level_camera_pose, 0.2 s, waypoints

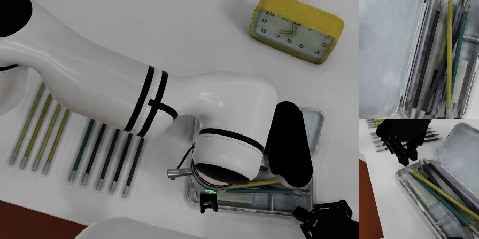R 189 727 95, -59 67 45, 60 0 80, 0. L 34 701 134, -3 100 4, 13 4 -99, 13. Camera 752, 0 94 33, 100 0 0
R547682274441567545560500580000 L508675283497600504513504401013

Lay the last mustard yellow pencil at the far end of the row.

R547682274441567545561500580000 L509675283497600504513504401013
